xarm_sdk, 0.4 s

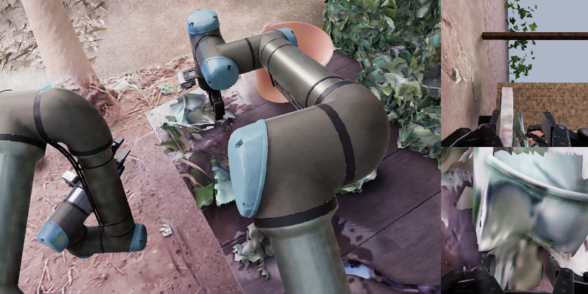R 669 174 15, 1 0 -100, 90 44 0, 64. L 505 420 13, 97 -26 -1, 1 -1 100, 54. Camera -11 -23 833, 55 16 -82, 17 -98 -8
right.set_servo_cartesian([668.7, 174.0, 14.9, 179.8, 0.3, 116.0])
right.set_gripper_position(624)
left.set_servo_cartesian([504.8, 419.7, 13.4, 90.4, -0.3, 75.0])
left.set_gripper_position(519)

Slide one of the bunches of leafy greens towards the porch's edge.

right.set_servo_cartesian([654.9, 209.3, 12.8, 180.3, 0.1, 118.7])
right.set_gripper_position(627)
left.set_servo_cartesian([504.7, 419.6, 13.2, 90.4, -0.3, 75.0])
left.set_gripper_position(516)
